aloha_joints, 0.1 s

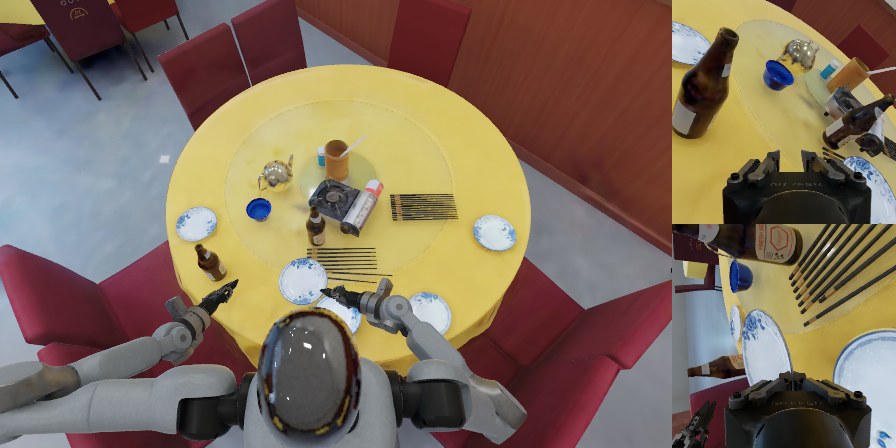R joints -69 52 -3 117 120 -21 33, 383 16 130, 43 74 -51, -26 -44 -86, 3. L joints 47 14 44 -127 -118 -21 3, 397 305 187, 78 -32 -54, 5 -82 57, 26. Camera -95 -38 1352, 52 0 -86, -2 -100 -1
[0.823, 0.238, 0.776, -2.214, -2.060, -0.366, 0.051, 0.26, -1.208, 0.909, -0.049, 2.042, 2.088, -0.362, 0.573, 0.03]

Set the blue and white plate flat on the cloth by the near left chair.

[0.838, 0.174, 0.841, -2.256, -2.194, -0.413, 0.126, 0.25, -1.208, 0.909, -0.049, 2.042, 2.088, -0.362, 0.573, 0.00]
